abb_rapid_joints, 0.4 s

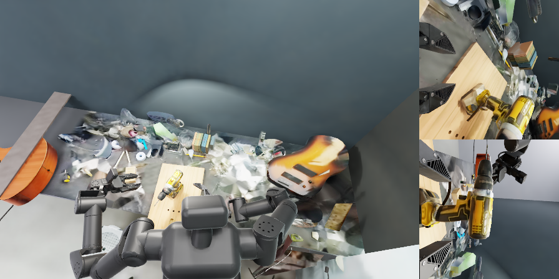R joints -57 -39 122 -102 -31 -38 -37, 326 89 163, 50 86 2, 86 -50 8, 98. L joints 18 42 29 -106 12 20 -78, 379 381 160, 43 -69 -58, -85 -53 1, 54. Camera -111 -6 1354, 55 -2 -83, 1 -100 3
T_ROB_R: MoveAbsJ [-56.9,-38.9,121.8,-102.2,-30.9,-38.0,-37.1], vmax, fine, tool0;
T_ROB_R: g_MoveTo 97.8;
T_ROB_L: MoveAbsJ [18.2,42.5,29.5,-105.5,11.8,19.6,-77.8], vmax, fine, tool0;
T_ROB_L: g_MoveTo 54.1;

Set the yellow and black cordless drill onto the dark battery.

T_ROB_R: MoveAbsJ [-55.8,-40.7,121.1,-103.0,-30.0,-37.4,-36.4], vmax, fine, tool0;
T_ROB_R: g_MoveTo 96.9;
T_ROB_L: g_MoveTo 54.2;
